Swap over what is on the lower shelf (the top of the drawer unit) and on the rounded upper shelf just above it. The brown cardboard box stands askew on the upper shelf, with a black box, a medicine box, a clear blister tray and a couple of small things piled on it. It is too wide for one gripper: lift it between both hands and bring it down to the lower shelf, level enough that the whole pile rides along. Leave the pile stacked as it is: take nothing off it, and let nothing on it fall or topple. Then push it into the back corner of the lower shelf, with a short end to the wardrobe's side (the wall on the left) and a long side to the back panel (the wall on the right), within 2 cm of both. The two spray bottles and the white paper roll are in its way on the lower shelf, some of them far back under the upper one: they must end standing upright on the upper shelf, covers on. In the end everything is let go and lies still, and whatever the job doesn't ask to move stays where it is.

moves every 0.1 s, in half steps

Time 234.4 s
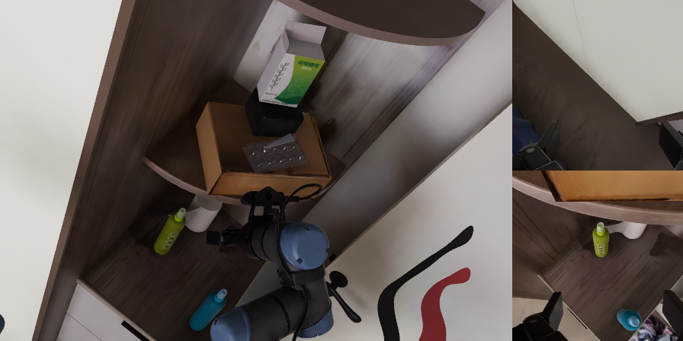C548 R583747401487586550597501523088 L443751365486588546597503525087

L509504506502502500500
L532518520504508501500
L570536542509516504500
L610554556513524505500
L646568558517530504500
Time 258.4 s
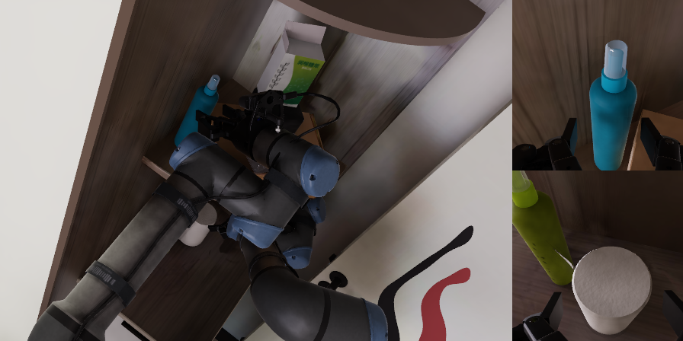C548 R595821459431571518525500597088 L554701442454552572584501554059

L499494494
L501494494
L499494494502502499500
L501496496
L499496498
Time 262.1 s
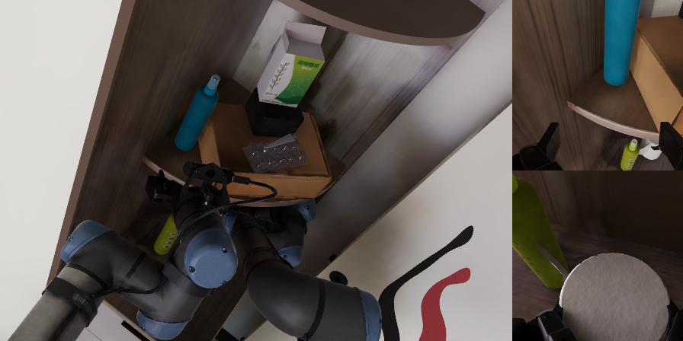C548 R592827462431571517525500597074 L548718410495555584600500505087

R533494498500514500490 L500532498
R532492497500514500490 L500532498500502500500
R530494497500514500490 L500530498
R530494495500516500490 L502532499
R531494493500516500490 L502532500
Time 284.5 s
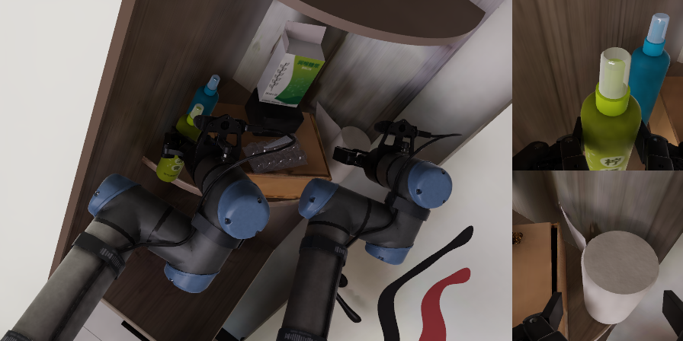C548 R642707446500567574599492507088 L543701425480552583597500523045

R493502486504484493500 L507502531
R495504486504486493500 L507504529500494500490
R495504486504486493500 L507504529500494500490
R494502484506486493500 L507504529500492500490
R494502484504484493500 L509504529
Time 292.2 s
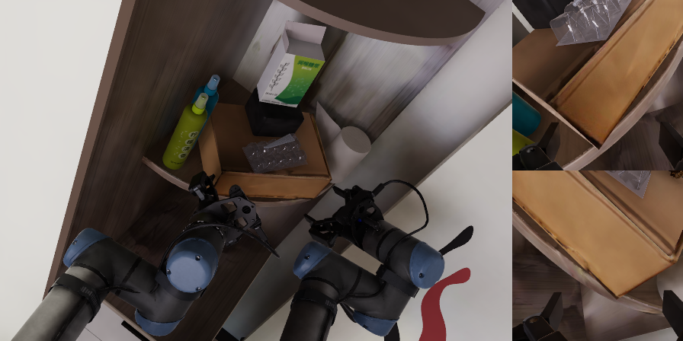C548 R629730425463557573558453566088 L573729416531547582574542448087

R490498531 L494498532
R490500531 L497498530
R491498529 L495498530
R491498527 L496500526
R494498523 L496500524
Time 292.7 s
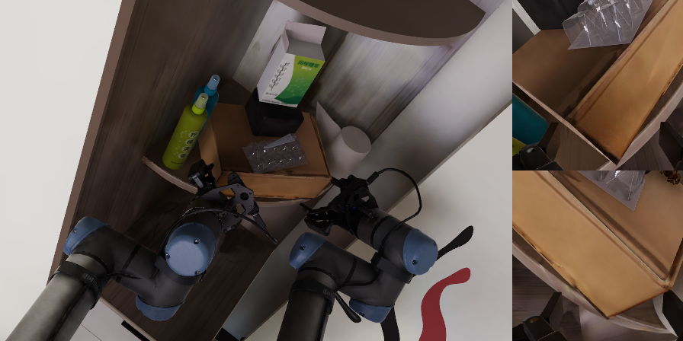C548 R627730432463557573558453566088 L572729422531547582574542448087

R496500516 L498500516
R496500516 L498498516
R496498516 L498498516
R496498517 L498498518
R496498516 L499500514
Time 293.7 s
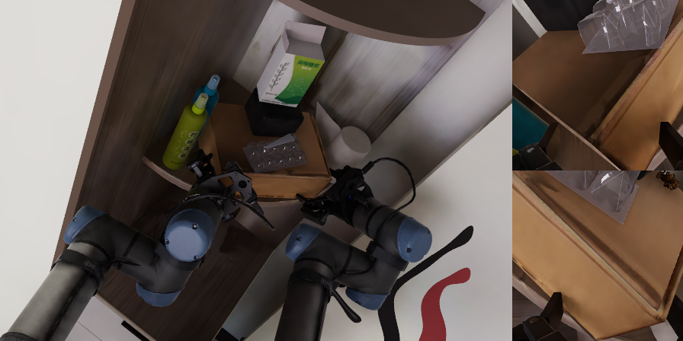C548 R625730437463557573558453566088 L571729428532547582574542448087

R498498508 L500500508
R499498506 L499500504
R497500503 L501500502
R498500501 L504498501
R496498501 L506498501
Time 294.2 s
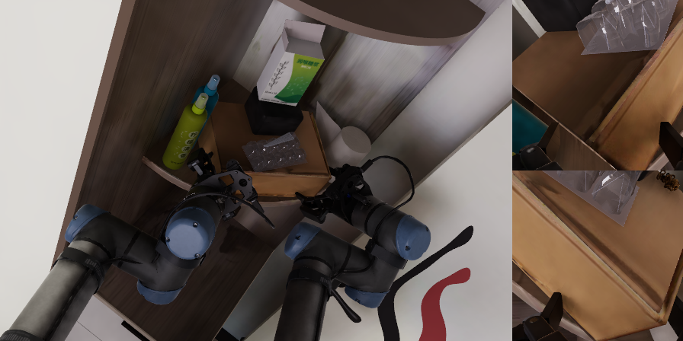C548 R625730438463557573558453566088 L572729429531547582574542448087

R494498501 L506500499
R494498501 L506500499
R494500499 L506500499
R494500499 L506500499
R494500499 L506500499
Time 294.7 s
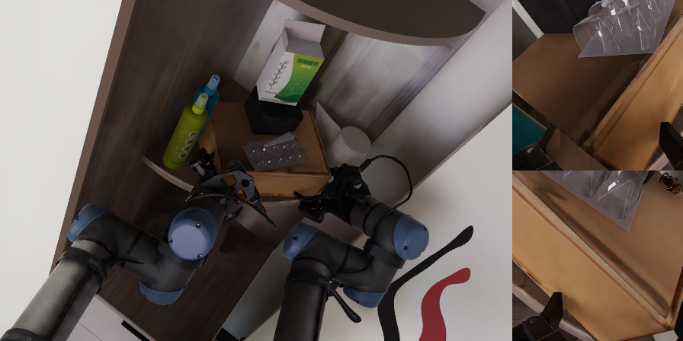C548 R623730438463557573558453566088 L573729429531547583574542448087

R496500499 L506500499
R496500499 L508500500
R494498499 L508500500
R494498501 L508500500
R494498501 L509500498
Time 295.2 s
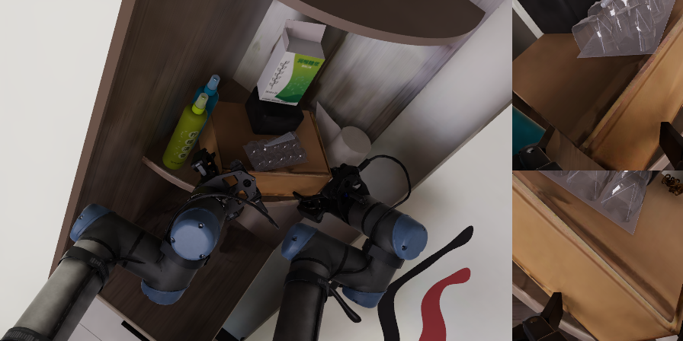C548 R623730438464558573559453566088 L573729429531547583574543448087

R494498501 L507500498
R494498499 L507500498
R494498499 L507500498
R494498499 L507500498
R494498501 L507500498
R494498501 L507500498
R494498499 L507500498
R494498499 L507500498
R494498499 L507500498
R494498501 L507500498
R494498501 L507500498
R494498501 L507500498
R492498500 L509500498
R492498500 L509500498
R492494498 L509496498
R492492498504496501500 L509494496
R492486498506496501500 L509486496504504501500
R492480498508496502500 L510482494506504501500
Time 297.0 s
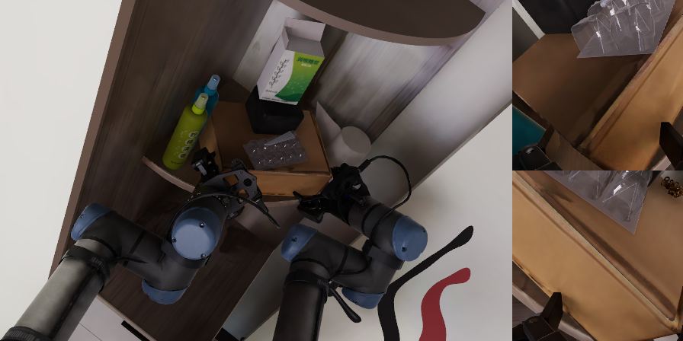C548 R623729438464556574558452565088 L573729429530547583574543449087

R492478498506498501500 L512478495508504500500
R493474496508498502500 L512478493506502499500
R493476496506498501500 L512480495506502499500
R493480496506498501500 L510484492
R492488498 L510490494
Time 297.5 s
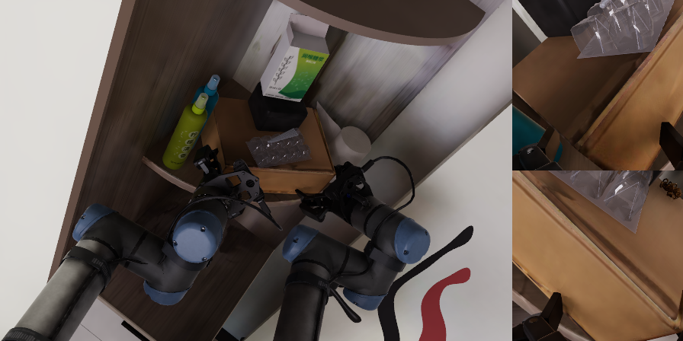C548 R623726438464554576559450564088 L573725429530543585574546450087

R492488498 L510494494
R492494500 L509496496
R492494500 L509496496
R492494498 L509496496
R492494498 L509496496
R492494498 L509496496
R492494500 L509496496
R492494500 L509496496
R492494498 L509496496
R492494498 L509496496
R492494500 L510496494
R492494500 L510496494
R495494488 L512498484
R498494475 L515498473
R500494465 L517498463
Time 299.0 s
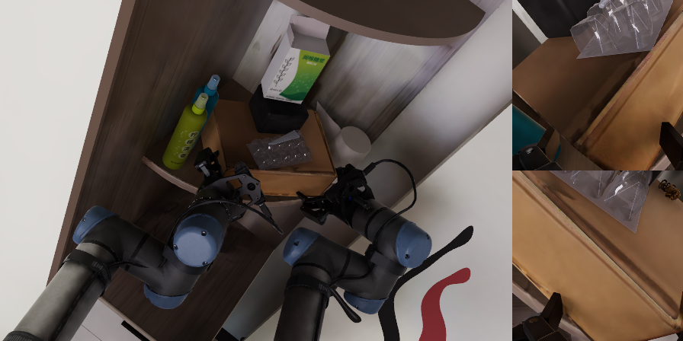C548 R624725435464553576559450563088 L574725427530543585574546451087

R500494465 L517496463
R498494467 L515498463
R498494467 L515498463
R498494467 L515498463
R500494467 L517498463502504500500
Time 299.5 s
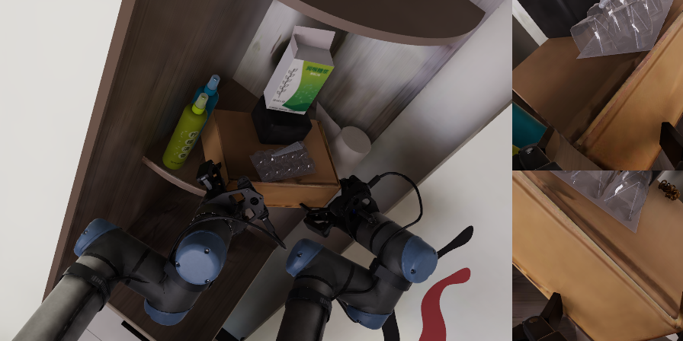C548 R625725428464553576559450563088 L575725419530543585574546451087

R500496467 L517498463
R500496467 L517498463
R500494467 L517498463
R500494467503496503500 L515498463
R500494467 L515498464
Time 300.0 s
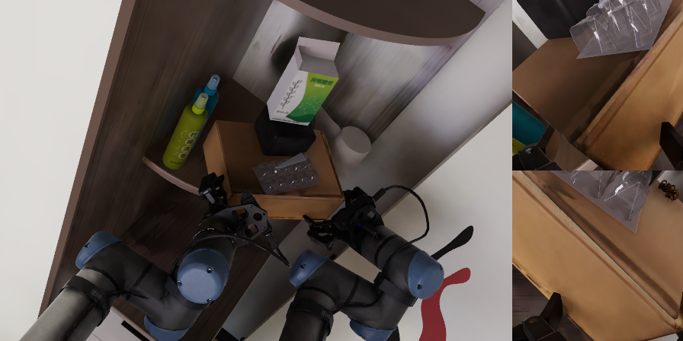C548 R627725420463553576559450563088 L577725412530543585573547451088

R500496467 L515500464
R500494467 L515500464
R500494467 L515500463
R500494467 L515500464
R500494467 L515500464
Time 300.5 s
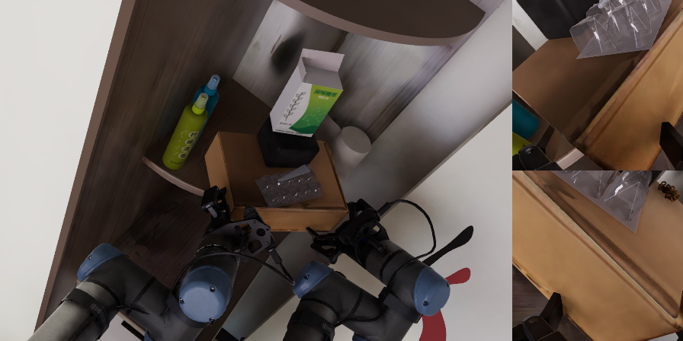C548 R628726413463553577559450563088 L579725405530543585573547451088

R500494467 L515500464
R500494467 L515500463
R500496467 L515500463502502500500
R500494467 L515500463
R500494465 L515500464
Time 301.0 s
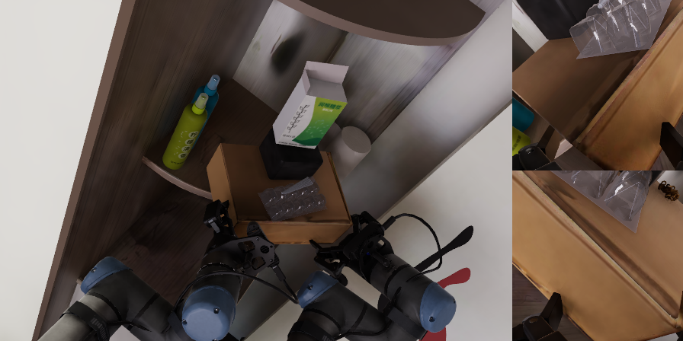C548 R630726406463553576559450563088 L580725397530542586573547451088

R500494467 L515500464
R498494467504500501500 L512500466
R497494468 L510500465
R496494466 L510500465
R498494467 L511500464
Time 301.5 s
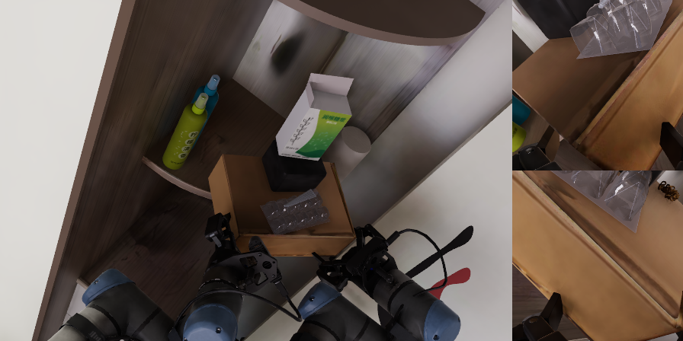C548 R631726399463552577560449562088 L581725390530542586573547451088

R498494467 L510500465500504500500
R498494467 L510500465
R495494476 L508500475
R494494476502500500500 L506500475500504500500
R492494473 L506502475
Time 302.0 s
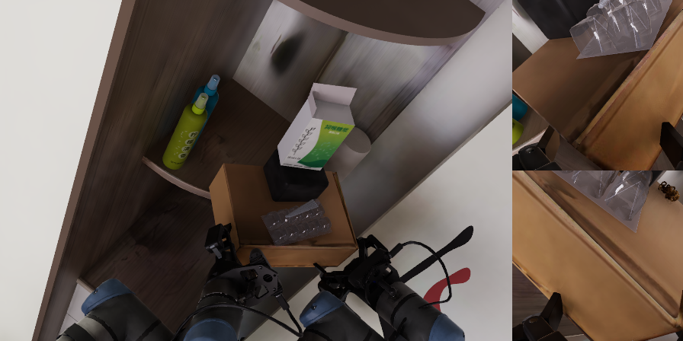C548 R631726392464552578560449562088 L582725385531542586573548451088

R494496466502502500500 L506502468500506498500
R493496468 L506502468500506498500
R493494468502502500500 L506500468500506500500
R493494468 L506500468
R494494466502502500500 L506500468500506500500
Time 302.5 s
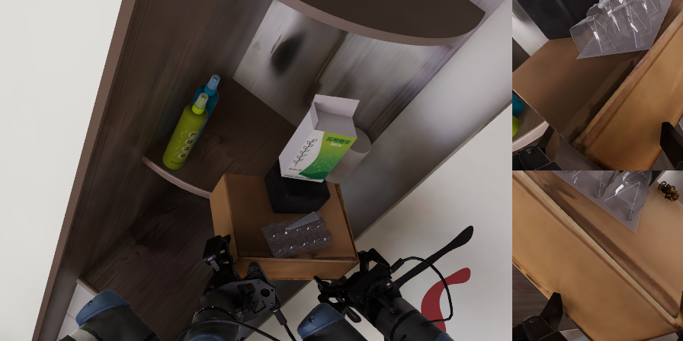C548 R631726385466552578561449560088 L581725378533541585572548449088

R493496471 L505502472
R492500473 L505504472
R492504473502500500500 L505508472500504500500
R493502480 L505508479
R492506482 L504512483
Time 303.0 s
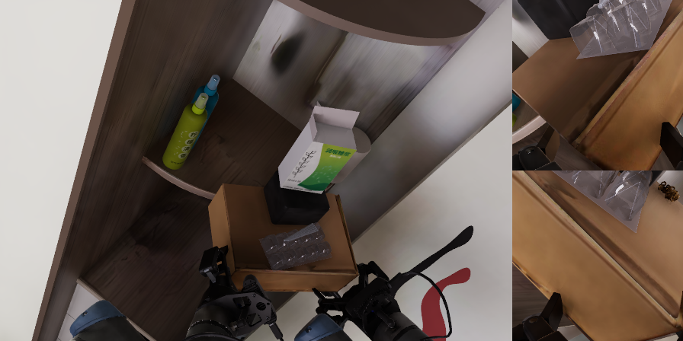C548 R631727379467552579562449559088 L581726374534541584571548448088

R492512482502500500500 L504518483500506500500
R494510484 L506516483
R494512490 L507516487
R493516494 L507522489
R493526494 L504532491
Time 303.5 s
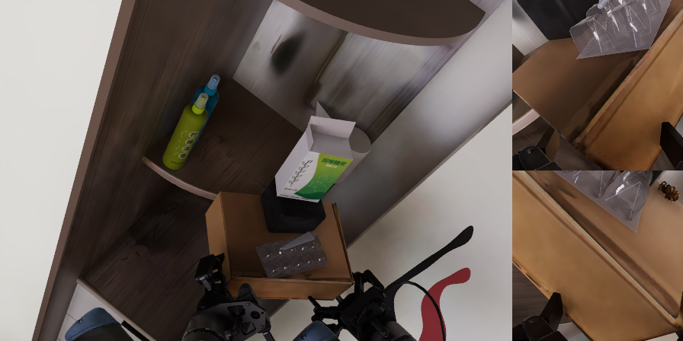C548 R631732377468552579563449559088 L580731371535541584570548447088

R493526496 L506532493
R494526499 L505532495
R494526499 L505532495
R494526499 L505532495
R494526499 L505532497
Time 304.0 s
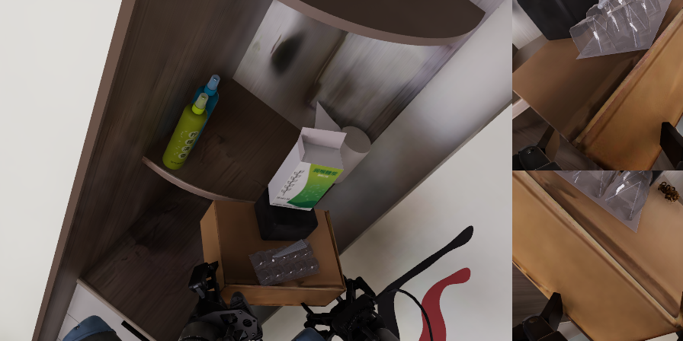C548 R630739376468552579563449559088 L580738371535541584570548447088

R494526501 L505532497
R494526501504500501500 L505532497
R494526501 L505532497
R494526499 L505532497
R494526499 L505532495
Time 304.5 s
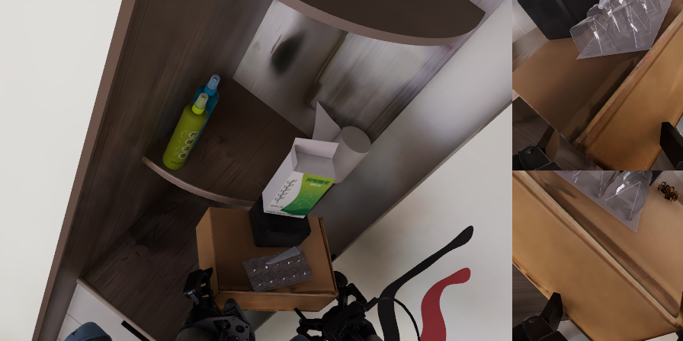C548 R630747376468551580563448558088 L580746371536541584570548447088

R494526499 L505532495
R494526501 L505532495
R494526501 L505532497502502499500
R494528501 L505532497
R494528499 L505532497
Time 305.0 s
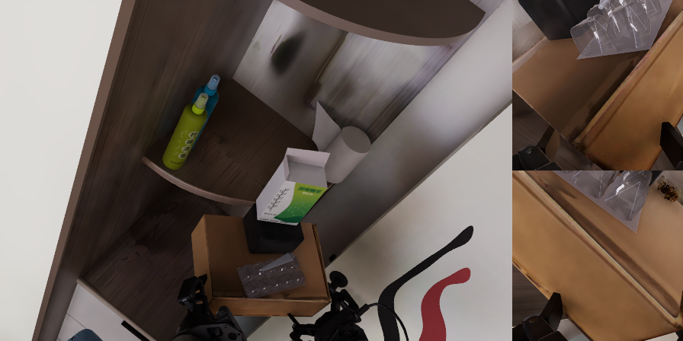C548 R630754376468551580563448558088 L580753371536540584570548447088

R494526499 L505530495
R494524499 L505526495
R494522501 L505524495
R494518501 L507522498
R496516501 L507520498
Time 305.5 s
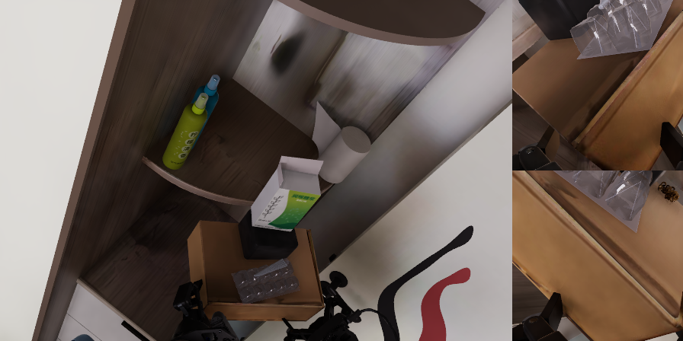C548 R629760376468551580563448558088 L579759371535540584570548448088

R496514501 L507518498
R494514501 L505516495
R494512501 L505514495
R494510501 L507514496
R496508501 L507512498
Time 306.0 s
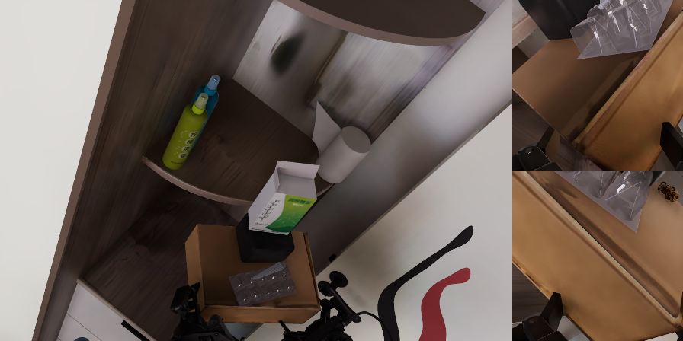C548 R629764375468551580563448558088 L579763370535540584570548448088

R496508501 L507510498
R496506501 L507510496
R494504501 L507508496
R494504501 L507508496
R494502501 L507504496
